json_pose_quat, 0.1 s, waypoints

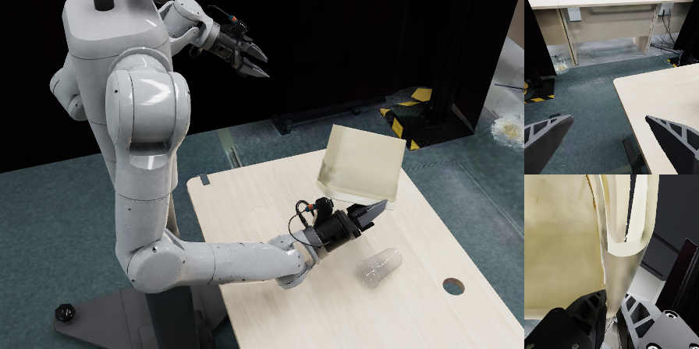R 456 -241 215, 91 4 41, -19 -84 50, 9. L 360 298 254, 79 -23 -56, -28 -96 0, 79. Camera -54 -961 1083, 23 70 -68, 95 -31 0
{"right": {"position": [0.456, -0.241, 0.215], "rotation": [0.224, 0.517, 0.169, 0.808], "gripper": 0.009}, "left": {"position": [0.360, 0.298, 0.254], "rotation": [0.065, 0.875, -0.126, 0.463], "gripper": 0.079}}

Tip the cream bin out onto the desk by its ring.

{"right": {"position": [0.449, -0.245, 0.224], "rotation": [0.140, 0.523, 0.099, 0.835], "gripper": 0.000}}
